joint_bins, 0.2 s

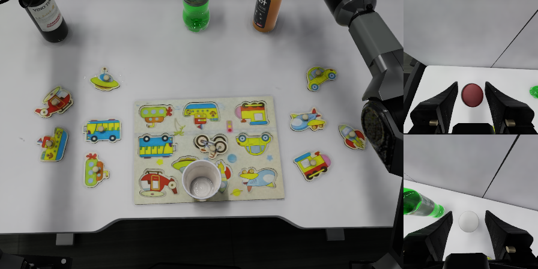R joints 19 127 -114 -2 40 2, 574 -142 189, 64 18 -75, 27 -96 0, 64. L joints 3 114 -99 -1 35 1, 557 338 213, 67 4 -74, 6 -100 0, 53. Camera 5 1 853, 32 0 -95, 0 -100 0

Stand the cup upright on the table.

128 127 129 128 128 128 247 129 127 129 127 128 129 183
